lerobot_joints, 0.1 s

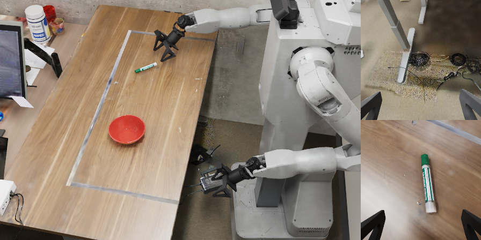R joints 0 -55 5 105 -45 -48 14, 599 -387 81, 65 30 -70, 41 -91 -1, 89. L joints -43 7 4 -123 0 28 -1, 338 289 -97, 79 8 -61, -1 -99 -15, 89. Torso joints -255. Base. Head 0 50. Camera 479 1371 1556, 0 -66 -75, -100 -1 0
{"right_j1.pos": -0.3, "right_j2.pos": -55.1, "right_j3.pos": 5.3, "right_j4.pos": 104.6, "right_j5.pos": -45.2, "right_j6.pos": -47.9, "right_j7.pos": 14.3, "right_grip.pos": 99, "left_j1.pos": -42.8, "left_j2.pos": 7.4, "left_j3.pos": 4.3, "left_j4.pos": -122.8, "left_j5.pos": 0.4, "left_j6.pos": 28.3, "left_j7.pos": -1.3, "left_grip.pos": 99, "t1.pos": -255.3, "forward.pos": 0.0, "left.pos": 0.0, "turn_left.pos": 0.0, "pan.pos": 0.0, "tilt.pos": 49.6}

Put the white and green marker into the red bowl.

{"right_j1.pos": -0.6, "right_j2.pos": -55.0, "right_j3.pos": 5.6, "right_j4.pos": 104.7, "right_j5.pos": -45.2, "right_j6.pos": -47.9, "right_j7.pos": 14.3, "right_grip.pos": 99, "left_j1.pos": -42.8, "left_j2.pos": 7.4, "left_j3.pos": 4.3, "left_j4.pos": -122.8, "left_j5.pos": 0.4, "left_j6.pos": 28.3, "left_j7.pos": -1.3, "left_grip.pos": 99, "t1.pos": -255.3, "forward.pos": 0.0, "left.pos": 0.0, "turn_left.pos": 0.0, "pan.pos": 0.0, "tilt.pos": 49.4}
